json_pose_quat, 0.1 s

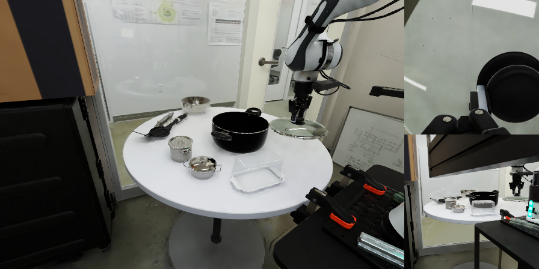R 493 -269 105, -4 -1 -100, 0 100 -1, 48. Camera 44 552 423, 74 -50 -44, -55 -83 2
{"arm": {"position": [0.493, -0.269, 0.105], "rotation": [0.021, -0.002, -1.000, 0.007], "gripper": 0.048}}

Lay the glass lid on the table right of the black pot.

{"arm": {"position": [0.506, -0.268, 0.067], "rotation": [0.003, 0.002, -1.000, -0.003], "gripper": 0.008}}
